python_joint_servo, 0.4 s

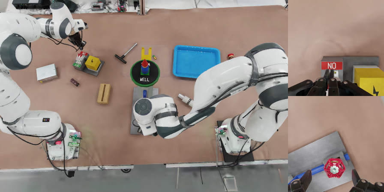R joints 51 14 36 -127 -16 137 -143, 27 15 120, 3 0 -100, -89 46 -3, 76. L joints -2 18 -7 -120 3 139 12, 572 442 113, 0 0 -100, -38 -92 0, 0. Camera -194 11 1120, 37 1 -93, -3 -100 -2
right.servo_j([0.894, 0.246, 0.627, -2.224, -0.279, 2.398, -2.492])
right.gripper.move(0.076)
left.servo_j([-0.036, 0.307, -0.128, -2.096, 0.048, 2.419, 0.215])
left.gripper.move(0.000)

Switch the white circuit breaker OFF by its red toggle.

right.servo_j([0.906, 0.263, 0.618, -2.200, -0.294, 2.389, -2.499])
